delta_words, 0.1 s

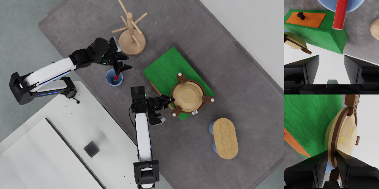R 133 1129 101, 84 51 17, 50 -86 11, 18. L -65 1106 274, 81 59 -1, -29 41 87, 51. Camera 1286, 0 99 11, 100 0 0

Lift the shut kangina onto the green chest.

R right 2 up 4 near 1 tipright 1 close 18 L right 0 tipaway 0 close 1
